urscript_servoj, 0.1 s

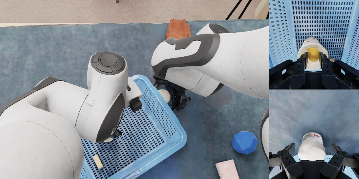R joints 4 19 18 -141 33 146 -4, 381 -35 30, -27 33 -91, -77 -63 0, 79. L joints 8 -19 -40 -168 -21 139 -5, 244 128 97, -19 8 -98, -77 -63 10, 25. Camera 81 20 891, 35 5 -94, 13 -99 0
servoj([0.0625, 0.3266, 0.3062, -2.4598, 0.5840, 2.5463, -0.0623]) # right
rq_move(19) # right
servoj([0.1352, -0.3333, -0.6919, -2.9395, -0.3611, 2.4334, -0.0904]) # left
rq_move(180) # left

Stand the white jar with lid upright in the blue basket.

servoj([0.0602, 0.3242, 0.3060, -2.4556, 0.5847, 2.5407, -0.0632]) # right
servoj([0.1398, -0.3392, -0.6995, -2.9435, -0.3495, 2.4347, -0.1031]) # left
rq_move(254) # left
